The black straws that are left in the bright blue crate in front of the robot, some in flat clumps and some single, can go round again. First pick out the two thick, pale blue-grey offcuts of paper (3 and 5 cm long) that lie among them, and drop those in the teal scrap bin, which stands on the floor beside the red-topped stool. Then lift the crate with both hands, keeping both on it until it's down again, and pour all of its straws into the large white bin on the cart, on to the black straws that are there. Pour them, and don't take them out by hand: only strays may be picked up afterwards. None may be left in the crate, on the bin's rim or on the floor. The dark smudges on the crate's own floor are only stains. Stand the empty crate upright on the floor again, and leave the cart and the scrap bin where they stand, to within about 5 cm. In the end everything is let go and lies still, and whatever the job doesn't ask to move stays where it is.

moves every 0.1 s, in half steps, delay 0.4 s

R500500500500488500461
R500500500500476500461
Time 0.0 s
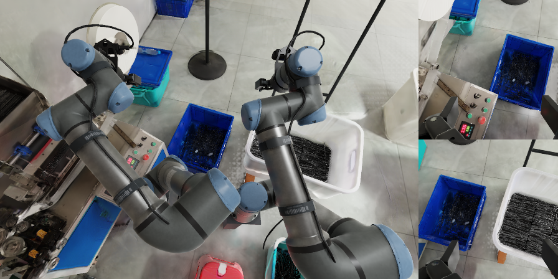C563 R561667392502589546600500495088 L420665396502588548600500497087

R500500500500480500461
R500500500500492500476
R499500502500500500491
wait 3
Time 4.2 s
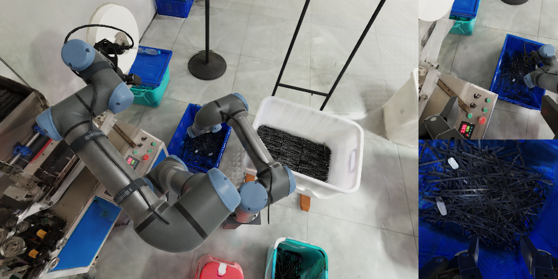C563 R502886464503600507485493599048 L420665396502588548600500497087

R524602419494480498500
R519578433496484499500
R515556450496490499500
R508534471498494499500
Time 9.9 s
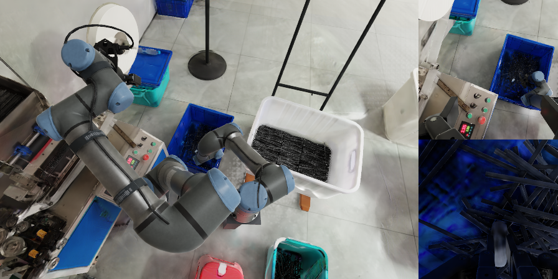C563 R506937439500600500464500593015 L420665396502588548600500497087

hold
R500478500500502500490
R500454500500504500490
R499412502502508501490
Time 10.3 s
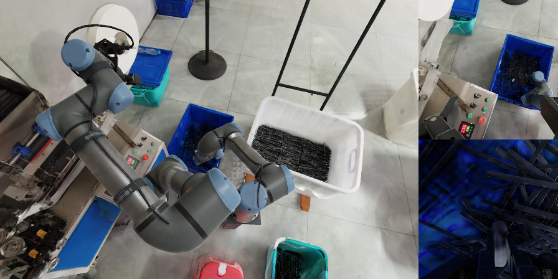C563 R506937439500600500464500593015 L420665396502588548600500497087

R499388504502510501490
R499372502500510500490
R499372504500510500490
R499372504500510500490
R499372504502510501490
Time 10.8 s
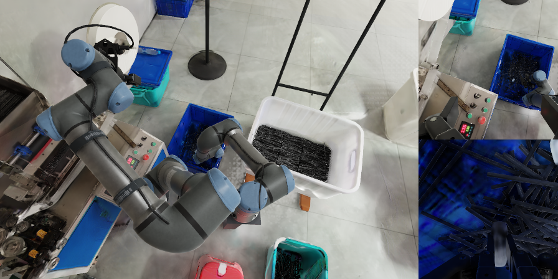C563 R506928438500600500467500594015 L420665396502588548600500497087

R499372502500510500490
R499370504502510501490
R501372503500512500490
R502372501502512501490
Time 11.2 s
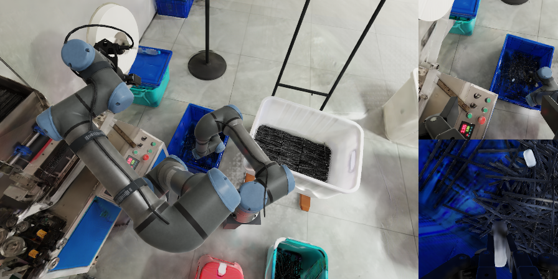C563 R506904438500600500473500596015 L420665396502588548600500497087

R507372498500512500490
R512372496500510500490
R519374494500510500490
R522376491500510500490
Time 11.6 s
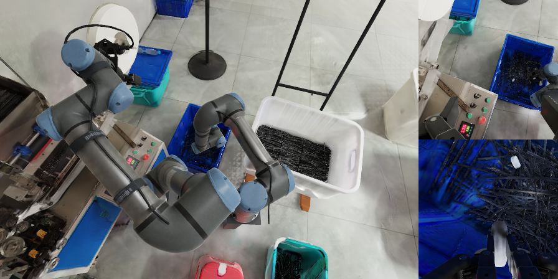C563 R506878438500600500481500598015 L420665396502588548600500497087

R530376487500512500490
R533378484500512500490
R541380480502512501490
R543382479502512501490
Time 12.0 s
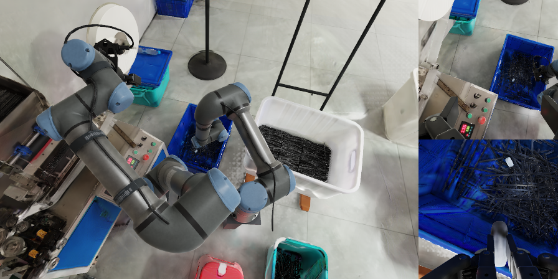C563 R509856437500600500487500599015 L420665396502588548600500497087

R551386475500512500490
R553388474500512500490
R559392470500510500490
R562394467500510500490
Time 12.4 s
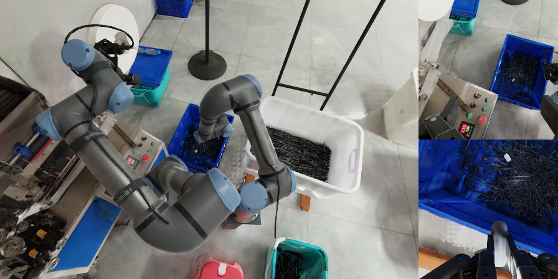C563 R516834433500600500494500600015 L420665396502588548600500497087

R566398464500510500490
R568398464500512500490
R570400463500512500490
R570400463500512500490
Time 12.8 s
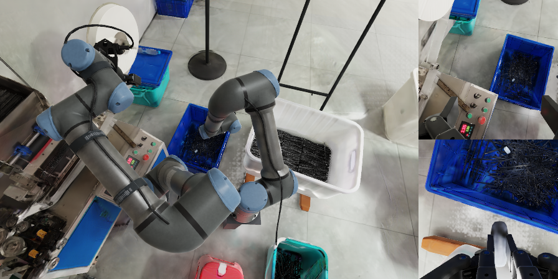C563 R526814427500600500501500600015 L420665396502588548600500497087

R570400463502510501490
R568400462502510501490
R570400463500510500490
R571402461500510500490
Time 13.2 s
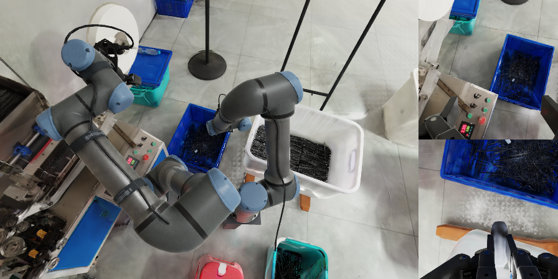C563 R538796421500600500509500600015 L420665396502588548600500497087

R570402463500510500490
R571402461500510500490
R570400463500512500490
R570400463500510500490
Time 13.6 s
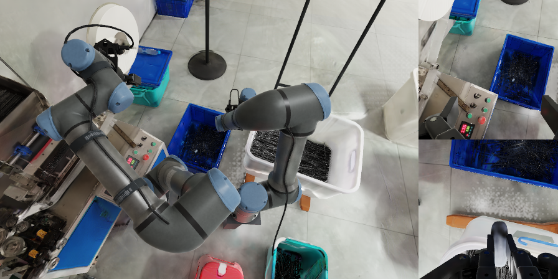C563 R549780415500600500514500599015 L420665396502588548600500497087

R557418471502508501490
R544436477502506501490
R523466489
R510484497
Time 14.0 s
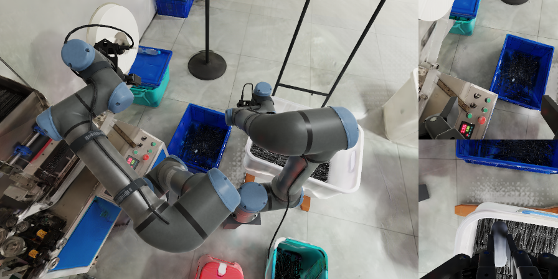C563 R563760407500600500522500598015 L420665396502588548600500497087

hold
hold
R506502502500502500490
R521506501500510500490
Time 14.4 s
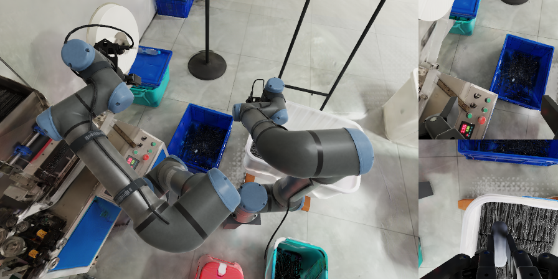C563 R569752404500600500524500597015 L420665396502588548600500497087

R547514499500520500490
R573524498500530500490
R596534493500538500490
R618542484500548500490
R640550470500558500490
R657558455500566500490
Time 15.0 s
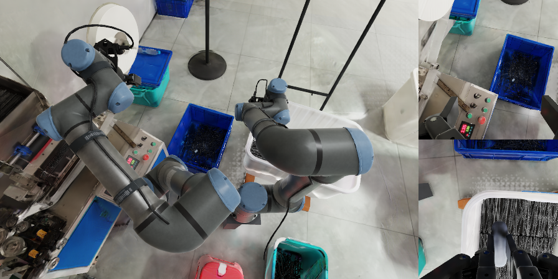C563 R574753404500600500532500595015 L420665396502588548600500497087

R670566437500572500490
R680572415500578500490
R688580387500582500490
R686586362500586500490
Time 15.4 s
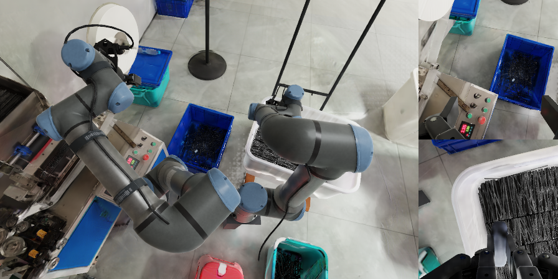C563 R596761400500600501560500580015 L420665396502588548600500497087

R681592334499590502490
R667598306499594502490
R650602281500596500490
R626606260498596499490
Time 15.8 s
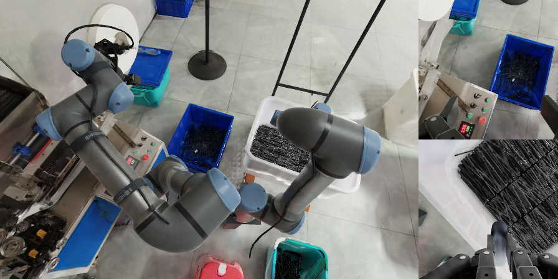C563 R628775383500600501591500542015 L420665396502588548600500497087

R600606245498596499490
R569608234499596502490
R537608229500594500490
R505606231500592500490
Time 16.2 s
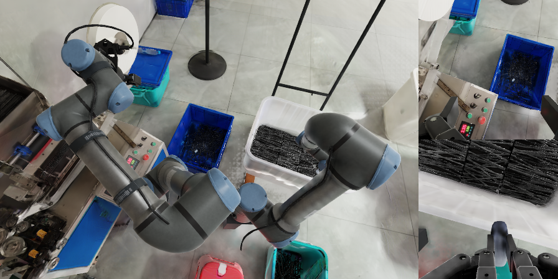C563 R661795342500600500597500476015 L420665396502588548600500497087

R475604239500590500490
R450600254500586500490
R429596272500582500490
R413590294500576500490
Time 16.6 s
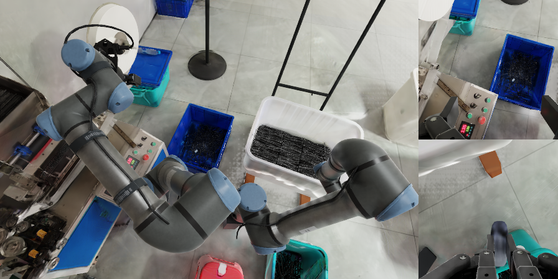C563 R670814293500600500567500426015 L420665396502588548600500497087

R403582318500570500490
R399574346500562500490
R401564370500556500490
R409554396499548502490
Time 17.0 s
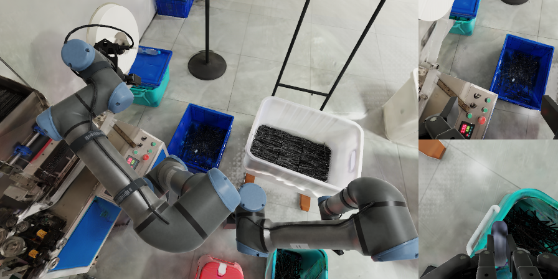C563 R659832251500600500520500402015 L420665396502588548600500497087

R422542420499538502490
R441532445500526500490
R463520466500516500490
R484510486500508500490
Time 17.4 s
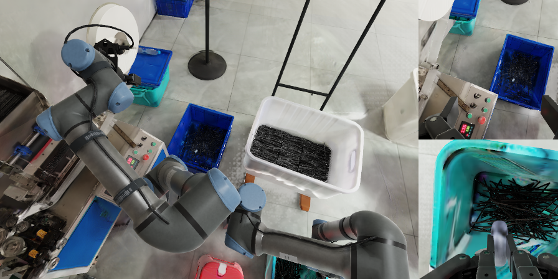C563 R641844226500600500483500401015 L420665396502588548600500497087

R495502496
hold
hold
hold
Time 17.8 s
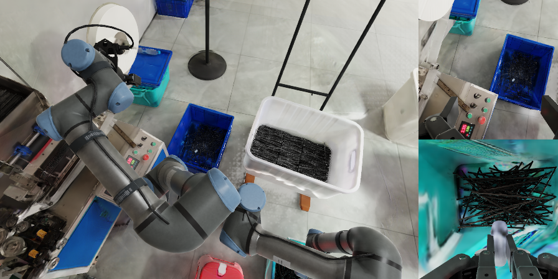C563 R634848218500600500471500404015 L420665396502588548600500497087

hold
R498492499502500501534
R498482499502500501534
R500482500502500501534
R501490498500500500525
R501498498500500500513
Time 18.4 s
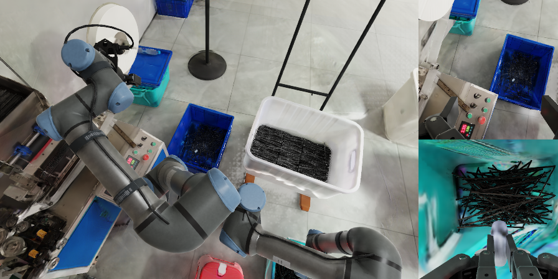C563 R633848218500600500470500404015 L420665396502588548600500497087

hold
hold
hold
R507496505
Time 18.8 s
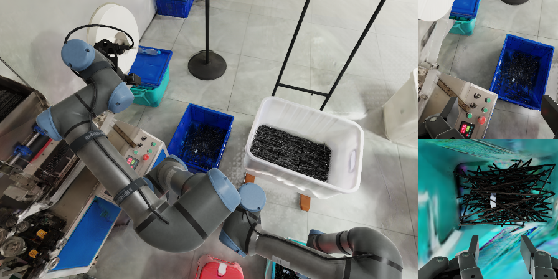C563 R633846218499600501470500405049 L420665396502588548600500497087

R518492515
R537482534500498500500
R554472557500494500500
R572462580500494500500
R583454601500492500500
R590446625500492500500
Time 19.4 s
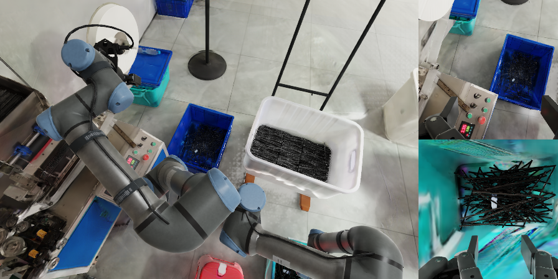C563 R636845220499600501471500404049 L420665396502588548600500497087

R590438648500490500500
R588432673500490500500
R581426693500490500500
R569422715500488500500
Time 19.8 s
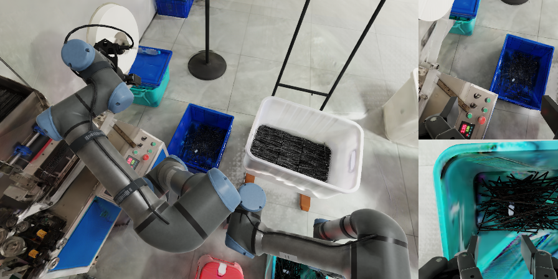C563 R650837237499600501475500403049 L420665396502588548600500497087

R550416733500488500500
R526412748500488500500
R499410758500488500500
R472408761500486500500
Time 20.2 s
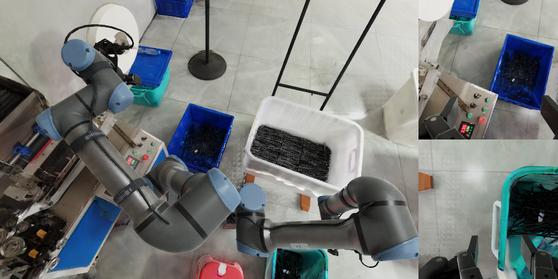C563 R665824271499600500481500402049 L420665396502588548600500497087

R443406760500486500500
R414406754500486500500
R385408744500486500500
R361410727500486500500
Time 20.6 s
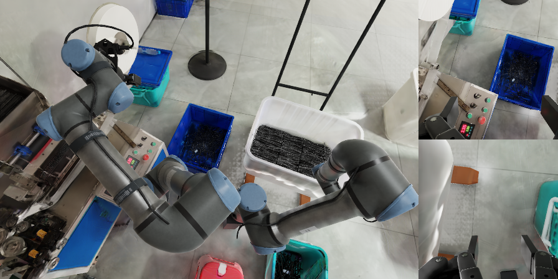C563 R668810311499600500488500401049 L420665396502588548600500497087

R341412707500486500500
R324414682500486500500
R311418659500486500500
R304422631500486500500
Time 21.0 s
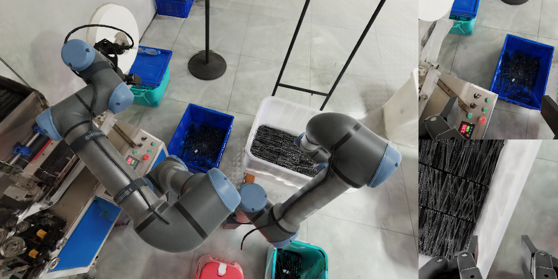C563 R651792357499600500497500400049 L420665396502588548600500497087

R302428605500488500500
R307434579501488498500
R314440558501488498500
R326444539500488500500
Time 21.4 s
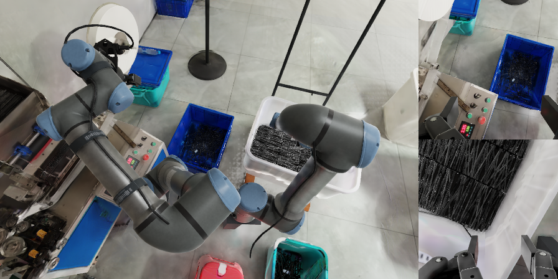C563 R615775393499600500507500400049 L420665396502588548600500497087

R340450522500490500500
R357456509500492500500
R377464501500492500500
R398470496498494499500
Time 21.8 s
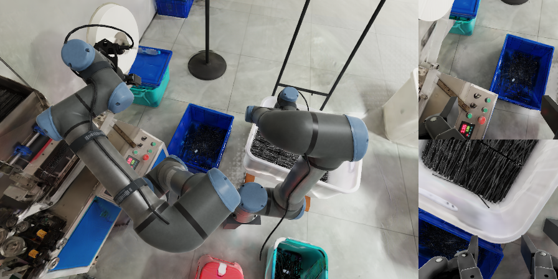C563 R581763405500600500515500401049 L420665396502588548600500497087

R418478493
R439484492500496500500
R464490494
R484496497
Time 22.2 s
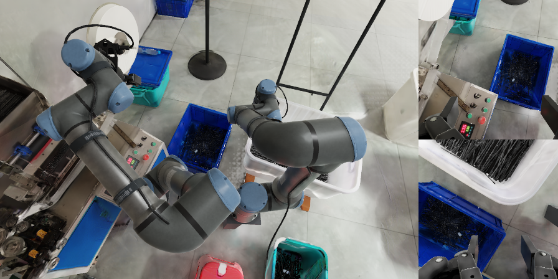C563 R557756406500600500520500402049 L420665396502588548600500497087

R496500499
hold
hold
hold
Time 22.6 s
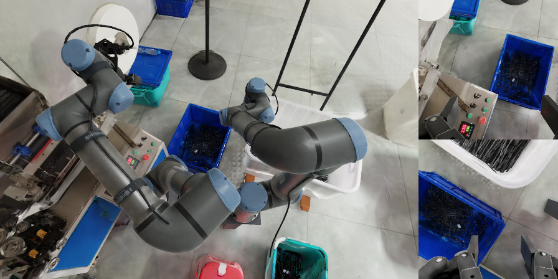C563 R549754405500600500522500402049 L420665396502588548600500497087

R497502503
R492506518
R480510538500498500500
R471518560500494500500
R458526577500492500500
R448540594500490500500
R437552607500490500500
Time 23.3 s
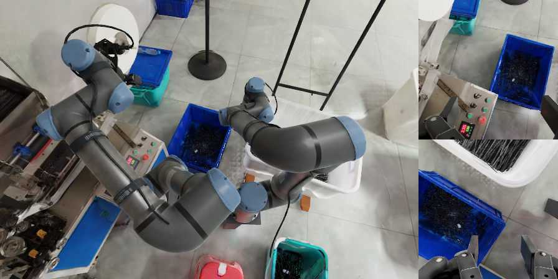C563 R548755408500600500522500402049 L420665396502588548600500497087

R430568615500488500500
R419584622500488500500
R412604624500486500500
R402624623500486500500
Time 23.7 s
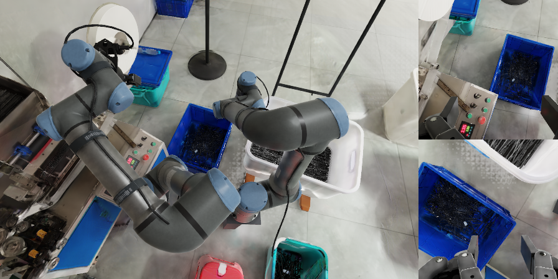C563 R539761424500600500527500404049 L420665396502588548600500497087

R398644617500486500500
R393664607500484500500
R393682594500484500500
R395698578500484500500
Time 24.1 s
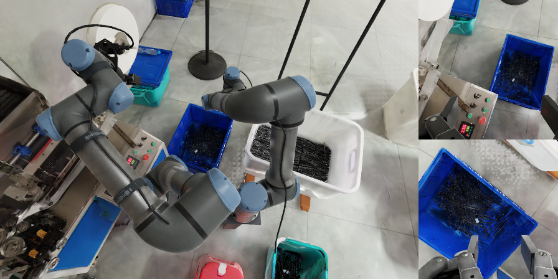C563 R524779446500600500535500406049 L420665396502588548600500497087

R396712561500484500500
R401722542500482500500
R410728522500482500500
R421730502498484499500
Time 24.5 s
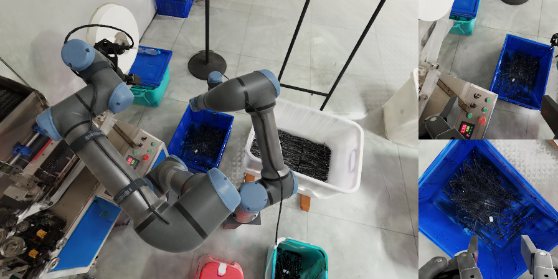C563 R504811464500600500544500410049 L420665396502588548600500497087

R431728484498486499500
R442722467500486500500
R453710454500486500500
R465698443500486500500
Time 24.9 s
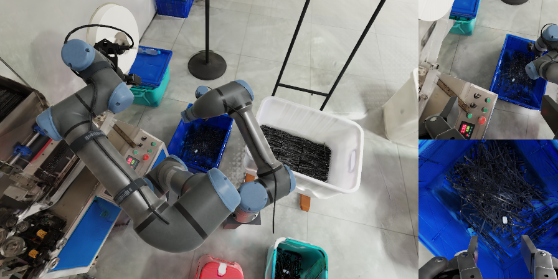C563 R488852469500600500553500415049 L420665396502588548600500497087

R477682439500488500500
R487662434500488500500
R492640438500490500500
R497618442500490500500
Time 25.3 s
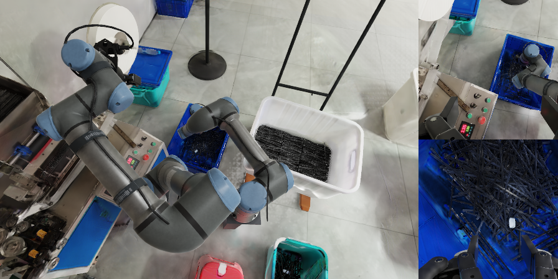C563 R478890462500600500561500420049 L420665396502588548600500497087

R500594451500494500500
R503568461
R502540477500498500500
R501518490
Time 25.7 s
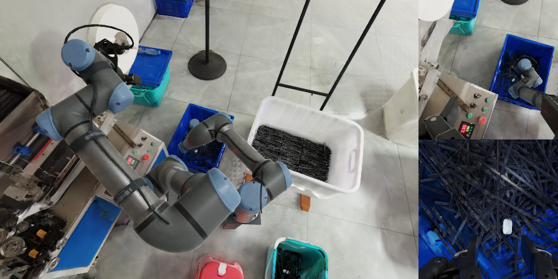C563 R476915452500600500565500424049 L420665396502588548600500497087

R499504497
hold
hold
hold
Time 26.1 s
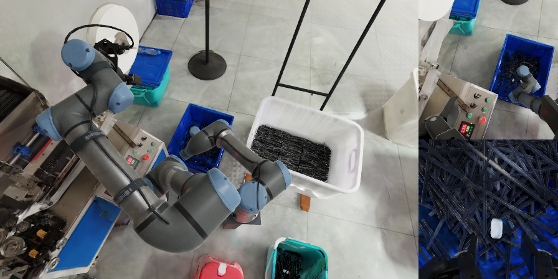C563 R477926446500600500567500426049 L420665396502588548600500497087

hold
R500514500
R499542502500504500500
R499566502500508500500
R502560501500508500500
R503532499
R503510499
